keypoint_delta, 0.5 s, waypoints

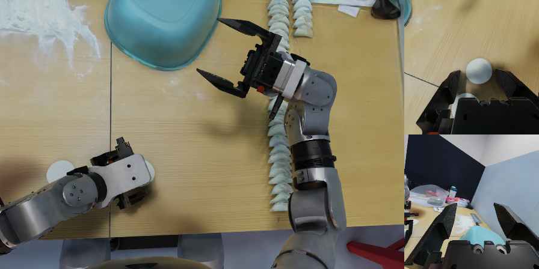R 88 470 178, -93 -30 23, 33 -36 87, 65. L -10 689 19, 57 78 24, 38 0 -92, 65. Camera 703, 15 98 13, 99 -15 0

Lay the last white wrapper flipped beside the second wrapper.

R500500500498502496501498504 L497470500501499494498500503
